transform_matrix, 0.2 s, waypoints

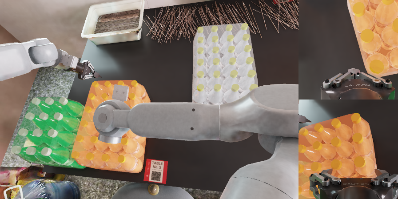R 410 59 212, 39 26 -88, -6 -95 -31, 101. L 618 239 182, 25 -27 -93, -92 24 -32, 0. Camera 154 -211 858, 43 23 -87, 11 -97 -21
right matrix: 0.919 -0.057 0.390 0.410 -0.169 -0.950 0.261 0.059 0.356 -0.306 -0.883 0.212; gripper: 0.101
left matrix: -0.311 -0.917 0.249 0.618 -0.933 0.244 -0.266 0.239 0.183 -0.315 -0.931 0.182; gripper: 0.000

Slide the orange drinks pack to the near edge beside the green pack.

right matrix: 0.923 -0.023 0.383 0.403 -0.152 -0.938 0.311 0.079 0.352 -0.345 -0.870 0.221
left matrix: -0.314 -0.925 0.212 0.600 -0.930 0.256 -0.264 0.241 0.190 -0.280 -0.941 0.170
